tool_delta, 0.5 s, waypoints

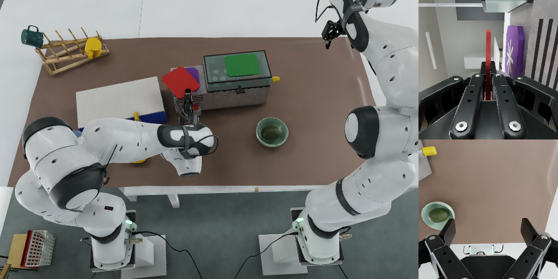R 465 811 767, 3 99 -11, 100 -3 1, 87. L -82 976 690, -5 0 100, 0 100 0, 7. Camera 1163, 0 90 44, 100 0 0

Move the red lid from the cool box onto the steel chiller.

R500500500500500500501 L502499501499499500493
